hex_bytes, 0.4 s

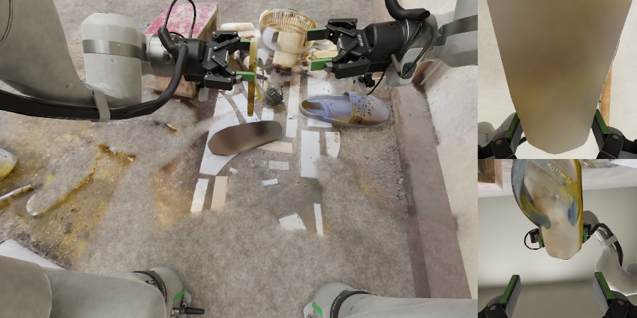R 132 343 425, -99 10 5, -5 -3 -100, 90. L 22 361 418, 100 3 -9, 9 -7 99, 84. Camera 700, -4 90 44, 100 4 0

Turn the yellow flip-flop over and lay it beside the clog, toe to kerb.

7CA8238B580D7BB7F60007FB80982E80A7E17EE84C
